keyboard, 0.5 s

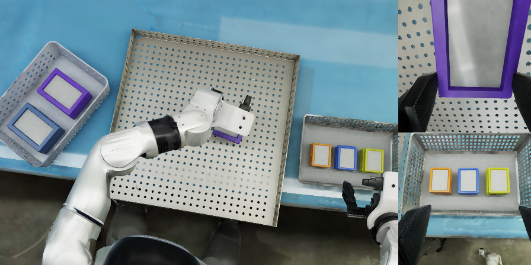R 330 827 54, 4 78 62, 100 3 -9, 85. L 33 906 211, 11 99 11, -35 14 -93, 65. Camera 966, 0 98 19, 100 0 0

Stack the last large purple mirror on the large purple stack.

L> a27 r6 w32 i9 q18 l4 x14
